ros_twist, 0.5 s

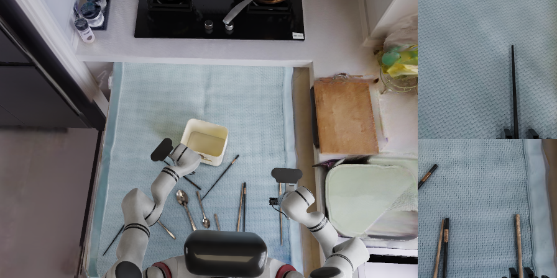R 280 -211 89, 17 0 -98, 0 -100 0, 13. L 405 171 13, 10 14 -98, 80 -60 -1, 26. Camera 37 22 1385, 35 2 -94, 3 -100 -1

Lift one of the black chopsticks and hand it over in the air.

right_twist: {linear: {x: 0.000, y: 0.000, z: 0.000}, angular: {x: 0.00, y: 0.00, z: 0.00}}
right_gripper: {position: 0.012}
left_twist: {linear: {x: -0.002, y: 0.001, z: -0.005}, angular: {x: 0.00, y: 0.00, z: 0.01}}
left_gripper: {position: 0.000}
